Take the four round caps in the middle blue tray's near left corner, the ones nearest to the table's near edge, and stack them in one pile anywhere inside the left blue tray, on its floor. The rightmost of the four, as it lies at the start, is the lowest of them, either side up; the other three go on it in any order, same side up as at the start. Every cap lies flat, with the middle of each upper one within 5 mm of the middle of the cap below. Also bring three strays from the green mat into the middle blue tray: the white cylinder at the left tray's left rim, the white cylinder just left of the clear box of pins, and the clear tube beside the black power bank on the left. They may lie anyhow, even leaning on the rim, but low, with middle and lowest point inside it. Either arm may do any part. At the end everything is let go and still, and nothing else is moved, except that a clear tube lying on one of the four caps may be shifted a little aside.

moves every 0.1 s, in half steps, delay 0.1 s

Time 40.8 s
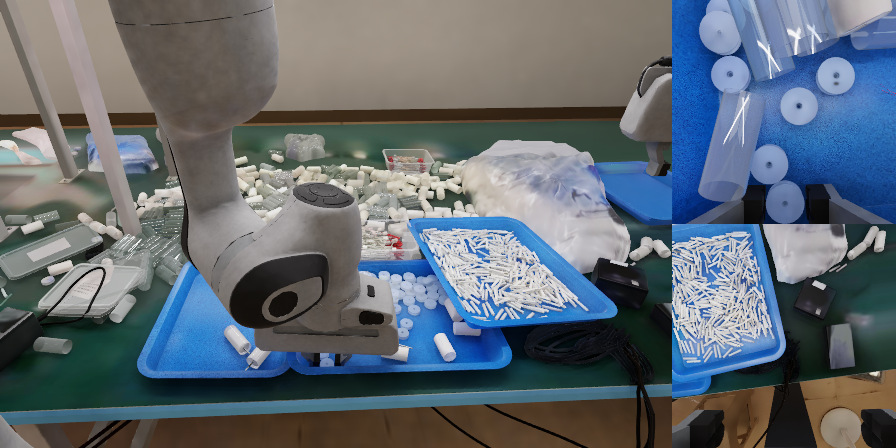C531 R613546362500600497600500492078e606458249 L498618349500600503600500495024e456470318

L498496499500500500495
L498496499500500500495
L498496499500500500495
L498496499500500500495
L497496498500500500495
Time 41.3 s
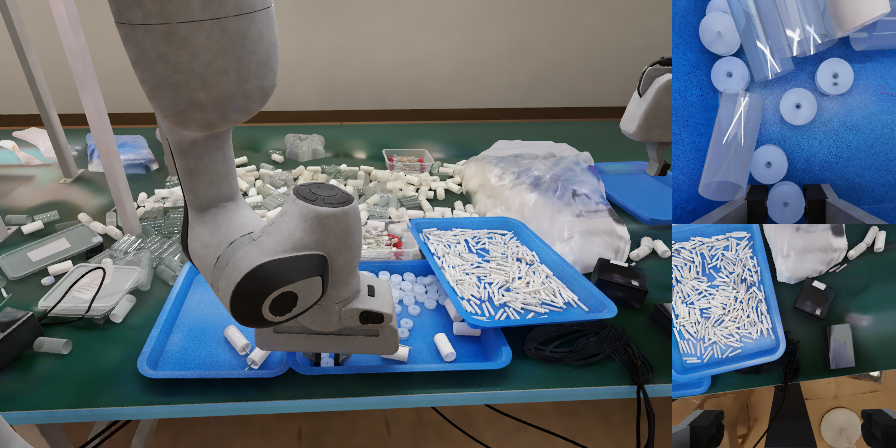C531 R613546362500600497600500492078e606458249 L499618349500600504600500495020e456470317

L497478498500500500508
L497458498
L482428508
L469404517
L447422532
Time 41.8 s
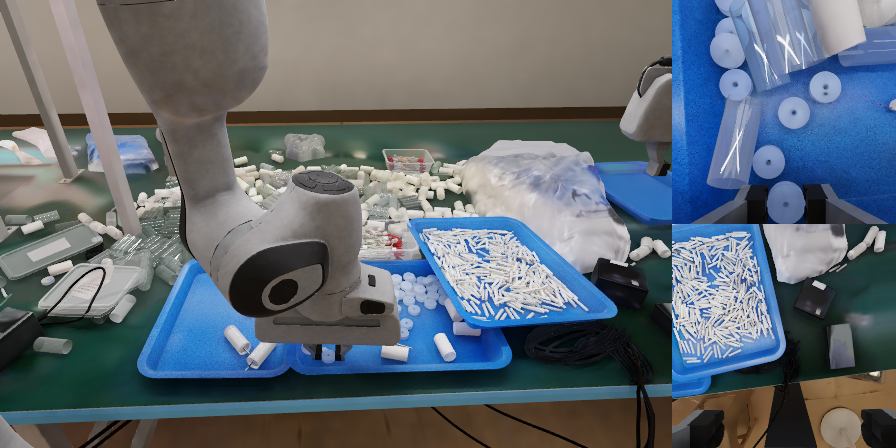C531 R613546362500600497600500492078e606458249 L499613350501600504600499496020e452467316

L429448542
L415480550
L427500543
L428512548
L432516553
